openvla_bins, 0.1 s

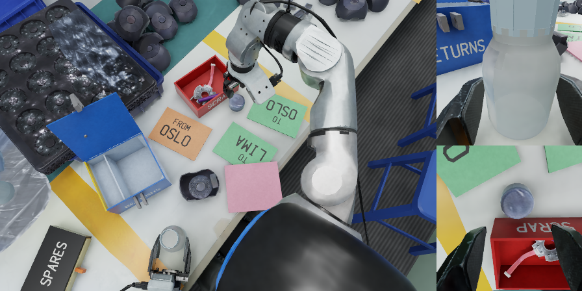R 51 -140 681, 1 31 95, -80 58 -18, 55. L -101 213 617, 9 -94 33, 100 9 -3, 55. Camera 690, 0 -31 -95

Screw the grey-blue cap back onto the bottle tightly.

127 129 132 127 127 128 175 128 128 128 128 128 128 124
